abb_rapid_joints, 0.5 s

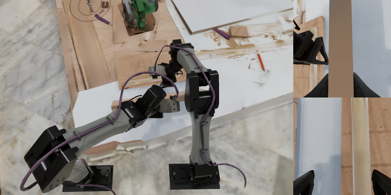R joints 6 138 111 -66 -29 -93, 442 -101 32, -9 48 -87, 99 15 -1, 69. L joints -50 94 59 -11 -4 43, 290 -101 130, 50 -48 -72, -85 -11 -51, 22. Camera 7 -34 829, 40 0 -92, -2 -100 -1
T_ROB_R: MoveAbsJ [6.2,138.1,111.2,-65.6,-29.4,-93.3], vmax, fine, tool0;
T_ROB_R: g_MoveTo 69.4;
T_ROB_L: MoveAbsJ [-50.5,93.5,58.6,-11.2,-4.4,43.4], vmax, fine, tool0;
T_ROB_L: g_MoveTo 21.9;

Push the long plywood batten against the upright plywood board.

T_ROB_R: MoveAbsJ [6.2,138.2,111.2,-65.0,-29.9,-92.6], vmax, fine, tool0;
T_ROB_R: g_MoveTo 68.4;
T_ROB_L: MoveAbsJ [-50.5,93.2,58.1,-10.1,-4.2,43.3], vmax, fine, tool0;
T_ROB_L: g_MoveTo 0.0;
